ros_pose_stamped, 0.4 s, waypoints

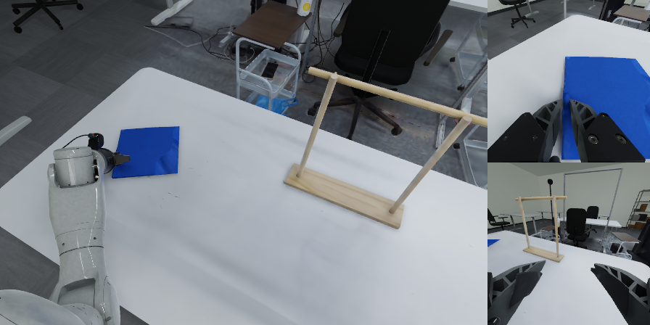R 357 -403 253, 89 38 -26, 39 -92 -2, 79. L 424 610 25, 59 37 -72, 54 -84 1, 9. Camera 96 -14 787, 53 27 -81, 46 -89 0
right_pose: {position: {x: 0.3567, y: -0.4029, z: 0.2530}, orientation: {x: -0.778, y: -0.153, z: -0.596, w: 0.127}}
right_gripper: {position: 0.0788}
left_pose: {position: {x: 0.4239, y: 0.6102, z: 0.0253}, orientation: {x: -0.890, y: -0.261, z: -0.359, w: 0.101}}
left_gripper: {position: 0.0092}

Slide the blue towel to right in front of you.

left_pose: {position: {x: 0.4069, y: 0.4548, z: 0.0245}, orientation: {x: -0.924, y: -0.097, z: -0.367, w: 0.040}}
left_gripper: {position: 0.0000}
